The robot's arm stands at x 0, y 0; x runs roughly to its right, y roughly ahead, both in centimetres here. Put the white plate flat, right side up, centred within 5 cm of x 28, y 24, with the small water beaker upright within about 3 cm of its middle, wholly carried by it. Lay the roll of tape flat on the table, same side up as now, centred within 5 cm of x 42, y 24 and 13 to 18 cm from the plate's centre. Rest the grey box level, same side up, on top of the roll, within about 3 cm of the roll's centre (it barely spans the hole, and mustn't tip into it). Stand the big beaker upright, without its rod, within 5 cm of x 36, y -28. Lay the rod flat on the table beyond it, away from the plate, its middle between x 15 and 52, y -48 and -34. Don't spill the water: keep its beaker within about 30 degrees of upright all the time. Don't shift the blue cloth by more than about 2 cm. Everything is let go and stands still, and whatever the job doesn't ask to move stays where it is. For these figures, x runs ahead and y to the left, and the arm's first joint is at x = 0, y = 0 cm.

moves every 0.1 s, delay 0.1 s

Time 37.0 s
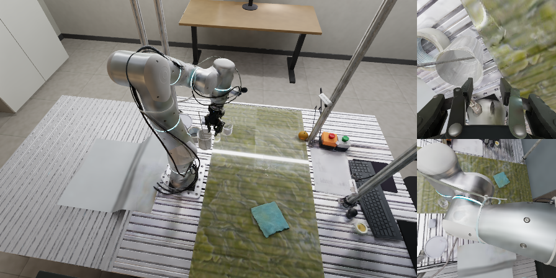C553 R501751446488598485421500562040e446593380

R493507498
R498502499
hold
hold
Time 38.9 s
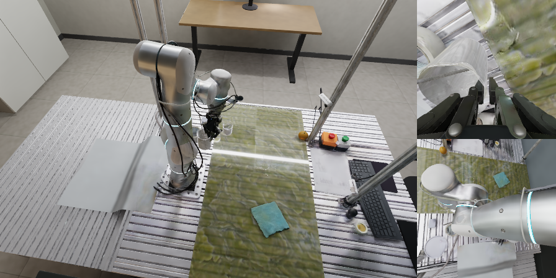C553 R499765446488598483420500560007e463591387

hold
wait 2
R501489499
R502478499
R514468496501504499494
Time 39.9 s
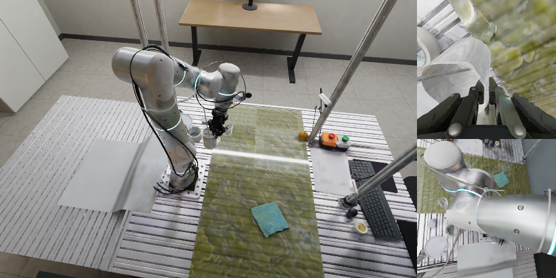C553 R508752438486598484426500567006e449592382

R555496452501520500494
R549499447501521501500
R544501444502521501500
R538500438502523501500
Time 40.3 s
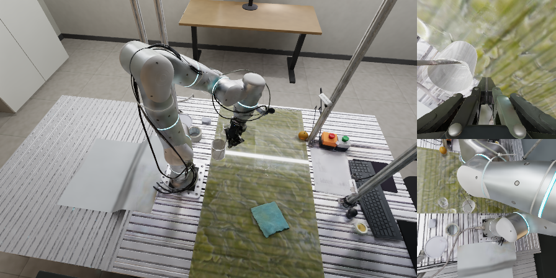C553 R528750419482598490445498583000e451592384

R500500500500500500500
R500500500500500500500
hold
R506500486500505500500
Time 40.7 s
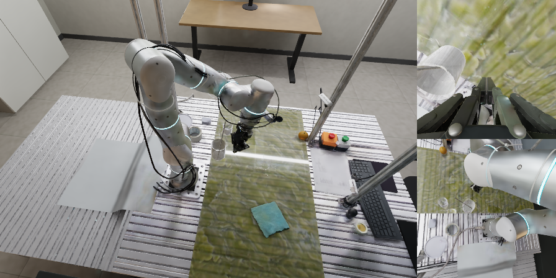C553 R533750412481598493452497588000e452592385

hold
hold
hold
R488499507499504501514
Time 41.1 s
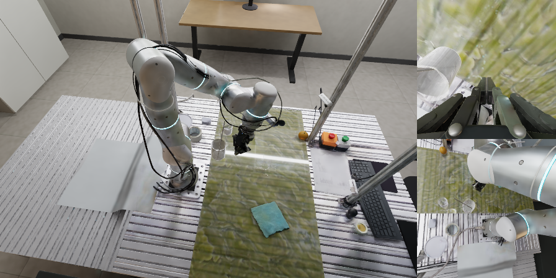C553 R534750410481598493455497589000e452592385

R477497514499507502511
R461498525498510503531
R452498531497514503519
R458506526497509503528
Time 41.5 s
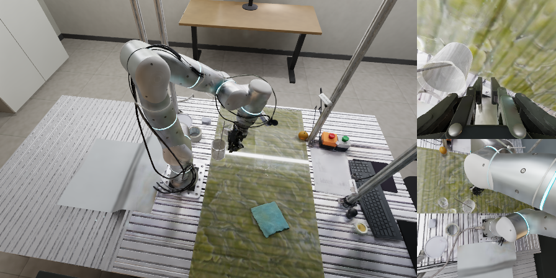C553 R523750417476597494469498595019e449592384

R471512518498506502514
R484510508499503502508
R492505501
R498501500
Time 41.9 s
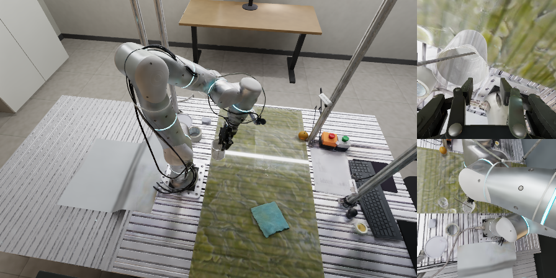C553 R513752423473596494477500597040e447592384

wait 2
R499512501
R498523502
R494528499
R493527498
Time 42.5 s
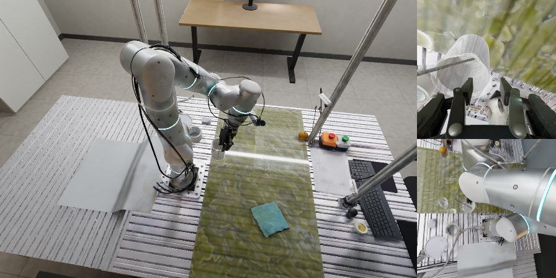C553 R514757424474596494477500597040e452592385

R494522498
R495518498
R497509498500499500460
R497503498500499500460
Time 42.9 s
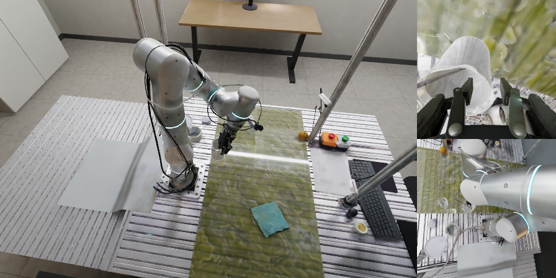C553 R513765424474596494477500597040e460591386

R499499499500500500461
R500497501500500500479
R500498500500500500493
R500499500500500500493
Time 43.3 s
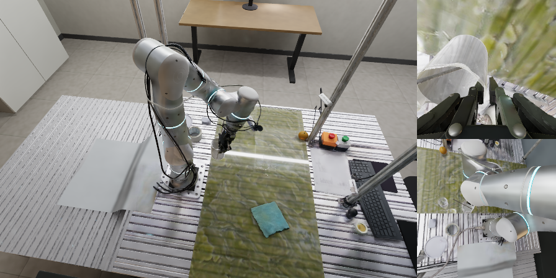C553 R512765424474596494476500597007e460591386

R500499500500501500493
hold
R501489500
R502478499
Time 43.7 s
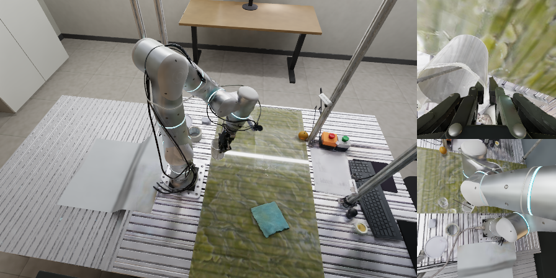C553 R511764424473596493476500597007e459591386

R513468492501502499494
R522464484502504498494
R534472468502508498494
R542482456502509498494
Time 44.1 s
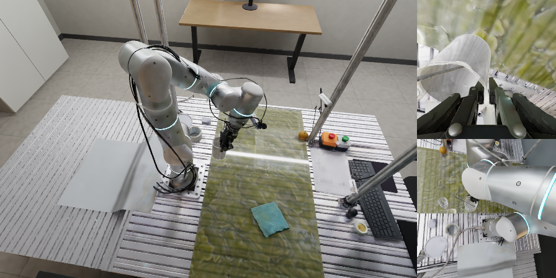C553 R515754418472596494478499597006e449592385

R542492444501512499494
R538497440501513500494
R532500436502513501494
R530500433502514500494
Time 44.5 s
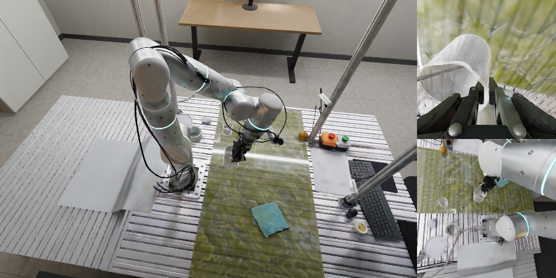C553 R529751396473596499490498599006e452592386

R524500430501515500494
R519500429501515500494
R513500428502515500494
R508500426502515500494
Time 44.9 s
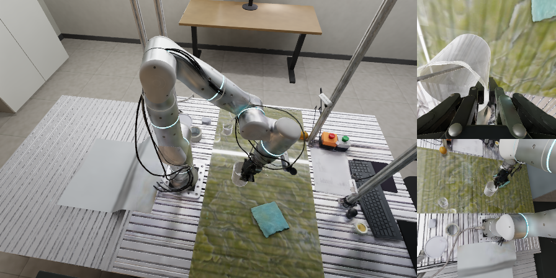C553 R537751370473596506507495600006e462591385

R503500425501515500494
R500499425501515499494
R496499425501515499494
R493499424501516499494
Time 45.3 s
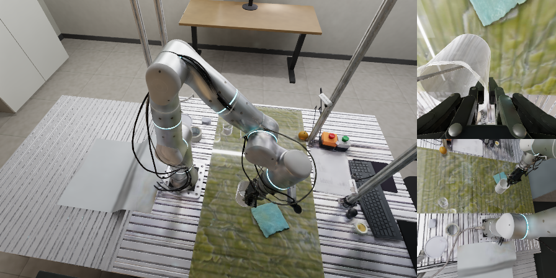C553 R537751342475596513525493597006e471592381

R491504426502516500494
R490507426501515500494
R492517438500513499494
R494524451500510499494
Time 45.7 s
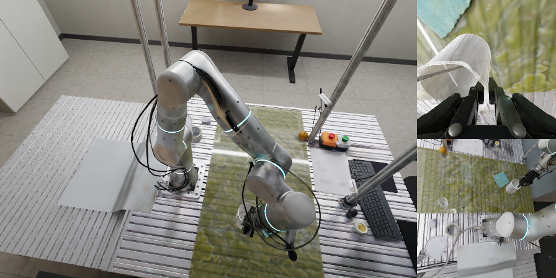C553 R533753315479596520542490590006e482595373

R495526473501506500494
R497524486500503501494
R500517495
R500513499
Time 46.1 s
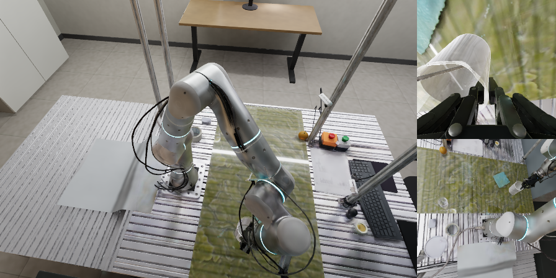C553 R531762305481596522549490587006e491599366

R500508500500500500534
R500505501500500500534
R500502501500500500534
R500501501500500500521
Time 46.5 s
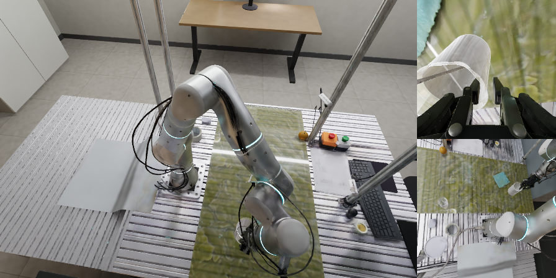C553 R531765305481596521549490587027e493600365

R500501501501500500506
hold
hold
hold
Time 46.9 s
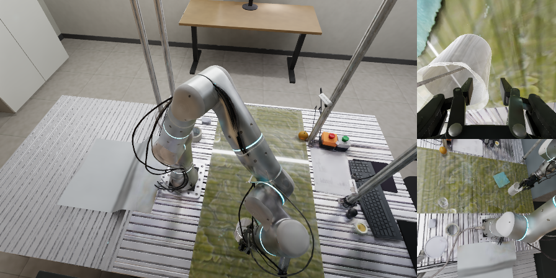C553 R531765305481596522549490587040e493600365

hold
R500489500
R500479500
R511463502497491496500
R519454506494483493500
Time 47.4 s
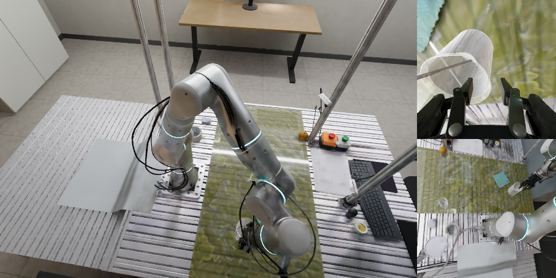C553 R531760306480595522547490588040e489599367

R528456519494474489500
R531463525494468488500
R529467529495467487500
R530468529496467487500
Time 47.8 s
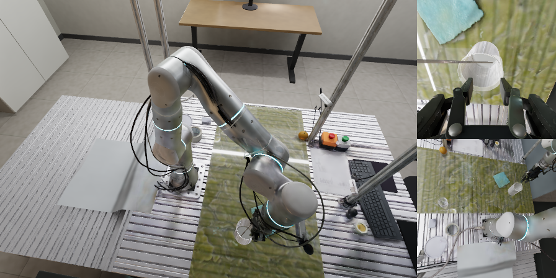C553 R543744311489599507509494599040e472593377

R527469526498469487505
R528469525499471487505
R522475518500478490506
R517480513501484492500
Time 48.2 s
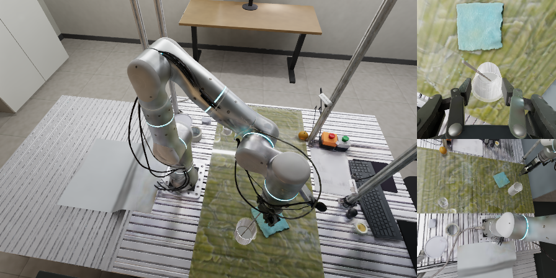C553 R554732321505600504465498594045e458591384

R509489507501492496500
R503494501
hold
hold
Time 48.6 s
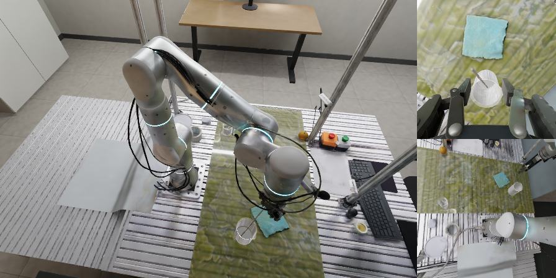C553 R557728323509599505456499590046e455591386

hold
R498504502502495496500
R496509505504491492500
R489523507507488489500
R485534509510485487500
R485536505507493494500
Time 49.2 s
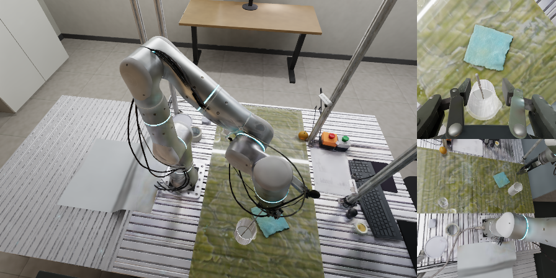C553 R558733327522596515439501579046e454591386

R490532499
R499523502
R498520504
R499511503501500500460
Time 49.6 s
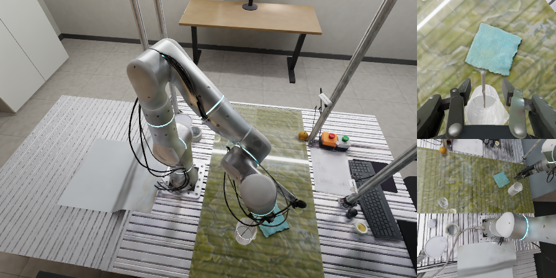C553 R555743327524595519437500578046e460591383

R499504503501500500460
R499499500500500500460
R499498500500500500473
R499499499500500500491
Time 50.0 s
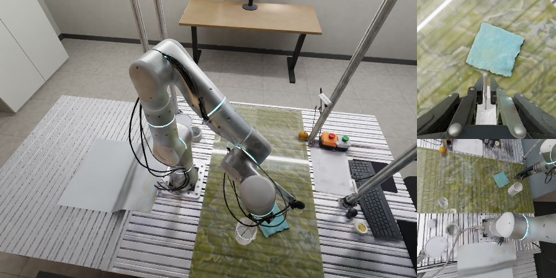C553 R555745328524595520437500577008e461591382

R499500499500500500494
R500500499500500500495
R500500500500501500495
hold
hold
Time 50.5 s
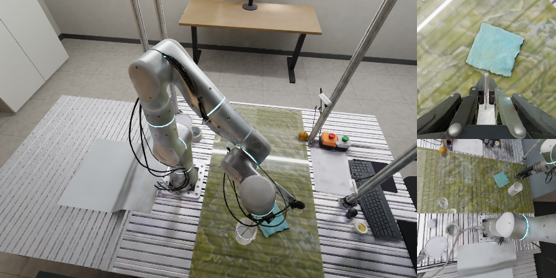C553 R555745328524595520437500578005e461591383

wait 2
R502493502
R505486504
R508478505
R510474506499499500495
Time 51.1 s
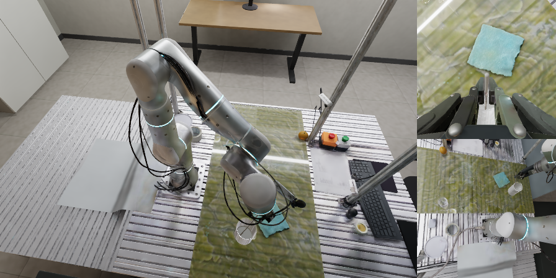C553 R555742329524595520438499578005e458591384

R513462508497499502495
R516452510496499503495
R521445511496498502495
R521445510496498502495
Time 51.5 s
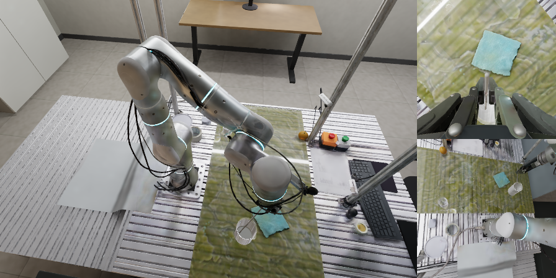C553 R558728332519597517438498579005e451591387

R519457502495501503495
R517468494494503504495
R510493479493508508495
R507512466492512511495
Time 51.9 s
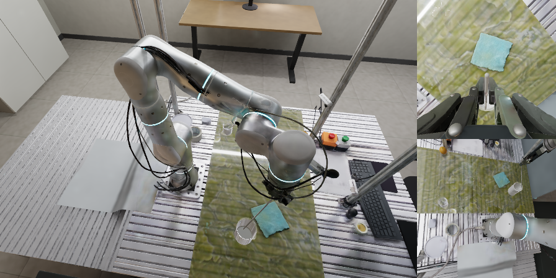C553 R563714331513599509442500582005e451592387

R503529455492516515495
R502536448492519518495
R502539444493520520495
R503539441493520520495
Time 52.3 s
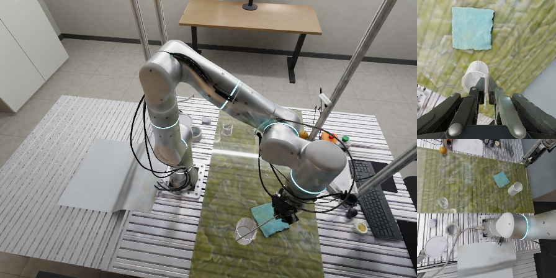C553 R563724312492600497465500594005e471593380

R504542443494518519495
R503546447496516519495
R500554456497511517495
R499560461497507515495
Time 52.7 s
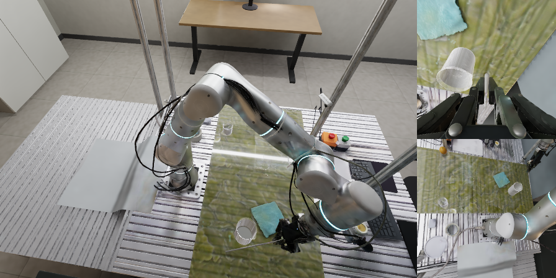C553 R561741293464593496488500599005e503605369

R494564472498503514495
R491567477499501513495
R491565484499500511495
R493561487499500509495
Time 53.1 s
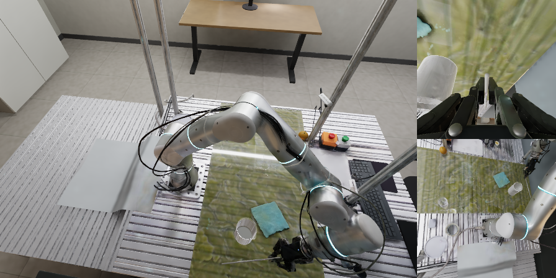C553 R558765283448585496493500600005e526623360

R497546492499500505495
R500533496
R501520497
R500515498
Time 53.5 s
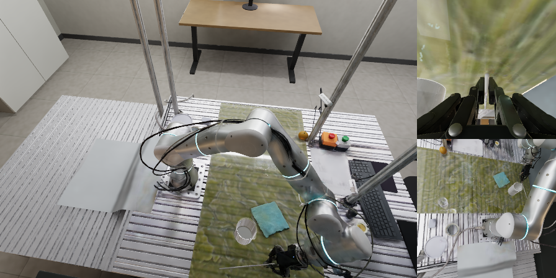C553 R557782280443582496493500600005e535636357

R500509500500500500520
R500504500500500500520
R501502500500500500520
R500501500500500500508
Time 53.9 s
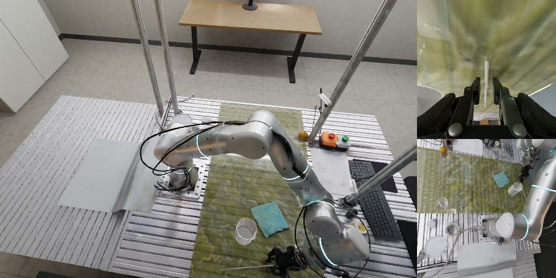C553 R557785280443582495492500600021e536637356

hold
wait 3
R500488501
R500475501
R501454508
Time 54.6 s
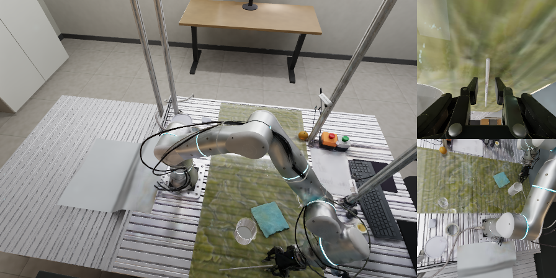C553 R556783280442582496493500600025e535636357

R502441515500500498500
R501442534500500497500
R499449548500500496500
R494465566501498496500
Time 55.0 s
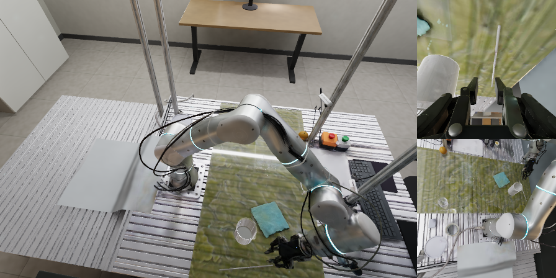C553 R557763288445583496494501600025e526622363

R491477573502498496500
R488490577502499497506
R488496576502499497506
R488499576502498497507
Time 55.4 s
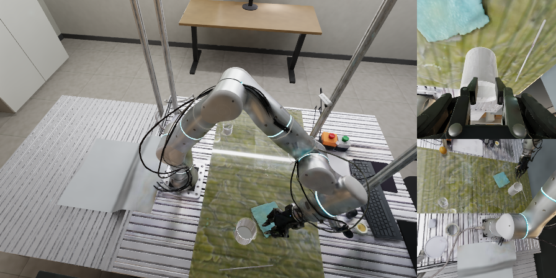C553 R556755315450587496494501600028e511608373

R488500576501498497500
R489500576501498497500
R489500576502498497500
R489500574501498497500
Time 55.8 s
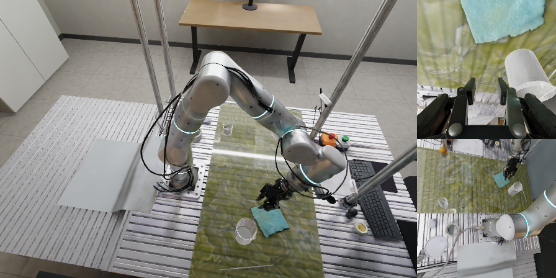C553 R554755344455589496494501600033e499600381

R489500573501498496500
R487500574501497496505
R484499572501498497505
R482499572501498497506
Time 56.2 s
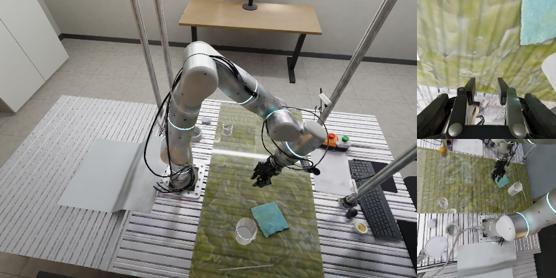C553 R551755373460592497494501600035e488595385

R481499571501498496500
R477499570501497496500
R473500569501497496500
R470500567501497496500
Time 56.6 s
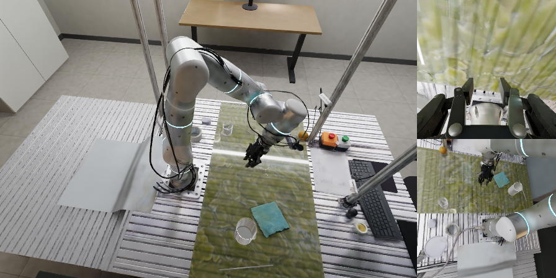C553 R544755401465594498494500600039e479593388

R467500565500497496500
R463500563500497496500
R460500562501497496500
R456500558501497496505
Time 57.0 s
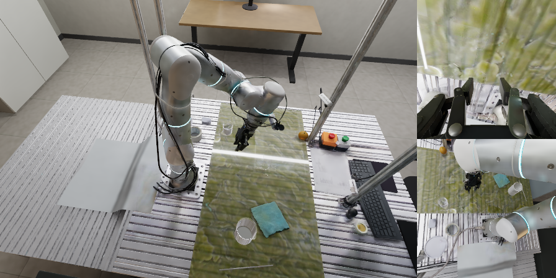C553 R533755427471596498494500600039e470592388

R453500556500497496505
R448500553500496496505
R446500551501496496500
R443500546500497496500
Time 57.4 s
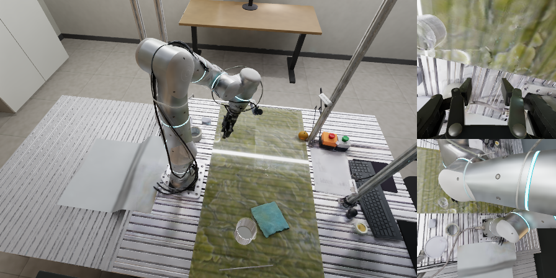C553 R515755450477597499494500600044e463591387

R441500543500497496500
R439502540501496496500
R440503537501496497500
R451505527500496498500
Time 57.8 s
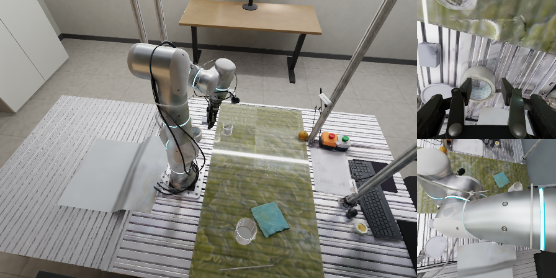C553 R494755468482598499494499600044e460591385

R462507520500496498500
R479505509
R490503501
hold
